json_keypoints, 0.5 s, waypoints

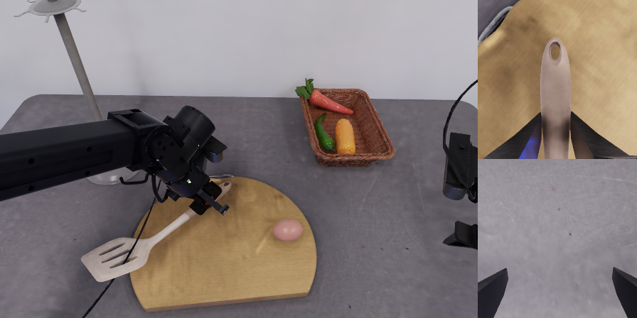R 292 -390 173, 20 14 -97, 92 -36 14, 88. L 380 18 88, 27 -26 -92, -68 -73 1, 23. Camera -35 -59 622, 71 2 -71, 3 -100 0
{"right": {"points": [268.4, -407.0, 289.2, 242.4, -370.8, 165.5, 341.8, -410.0, 180.1]}, "left": {"points": [346.8, 49.3, 199.0, 365.1, 2.0, 88.2, 394.2, 33.1, 87.9]}}

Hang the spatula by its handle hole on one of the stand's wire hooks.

{"right": {"points": [268.7, -407.1, 289.4, 242.6, -370.9, 165.6, 342.1, -409.9, 180.2]}, "left": {"points": [347.5, 50.1, 206.1, 375.7, 9.8, 96.2, 389.3, 24.5, 96.1]}}
